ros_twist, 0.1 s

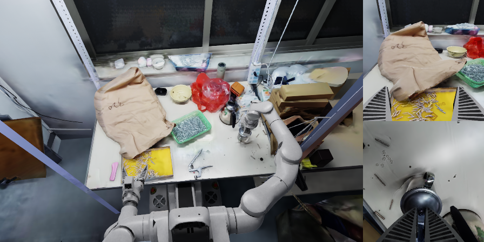R 616 -427 116, 24 -11 -97, 41 91 0, 12. L 361 269 221, 93 2 -37, 2 -100 -1, 119. Camera -136 13 1378, 56 -1 -83, -7 -100 -3

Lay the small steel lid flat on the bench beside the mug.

right_twist: {linear: {x: -0.002, y: 0.000, z: 0.056}, angular: {x: 0.00, y: 0.00, z: 0.00}}
right_gripper: {position: 0.000}
left_twist: {linear: {x: 0.000, y: 0.000, z: 0.000}, angular: {x: 0.00, y: 0.00, z: 0.00}}
left_gripper: {position: 0.119}
